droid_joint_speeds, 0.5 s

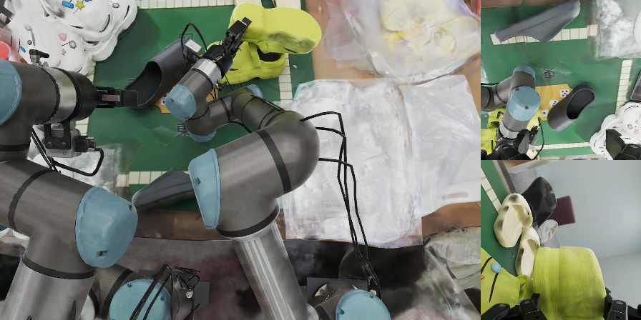R joints 117 -40 88 -211 -145 -244, 722 44 204, 87 -47 -16, 3 -26 96, 64. L joints 72 -126 111 -103 -82 -15, 380 283 421, 48 -1 -87, 2 100 0, 88. Camera 74 6 975, 33 4 -94, 5 -100 -2

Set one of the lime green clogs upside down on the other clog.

[0.01, 0.02, -0.01, 0.00, 0.00, 0.01, 0.71, 0.00, 0.00, 0.00, 0.00, 0.00, 0.00, 0.00]
